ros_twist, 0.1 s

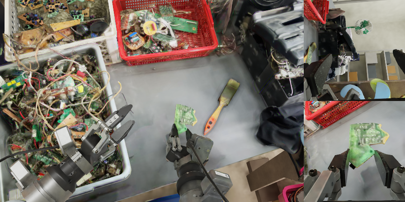R 563 -75 94, 83 -8 -56, -33 -87 -36, 37. L 568 39 233, 57 -82 0, 0 0 100, 82. Camera 336 35 825, 40 -7 -92, -18 -98 0

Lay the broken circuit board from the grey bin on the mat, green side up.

right_twist: {linear: {x: 0.002, y: -0.012, z: -0.176}, angular: {x: -0.66, y: 0.18, z: -0.09}}
right_gripper: {position: 0.021}
left_twist: {linear: {x: 0.000, y: 0.000, z: 0.000}, angular: {x: 0.00, y: 0.00, z: 0.00}}
left_gripper: {position: 0.083}
